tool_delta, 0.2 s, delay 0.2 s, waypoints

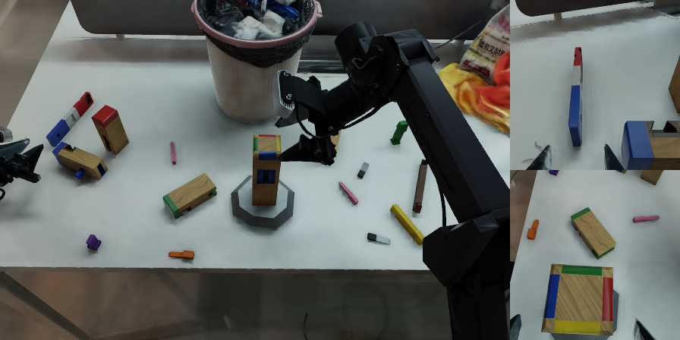R 58 507 428, -70 71 0, 0 0 100, 71. L -465 658 529, 34 26 90, 93 0 -35, 31. Camera 716, 2 81 58, 100 -2 0

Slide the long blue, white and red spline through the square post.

R500500500500500500501 L503493499500501500499
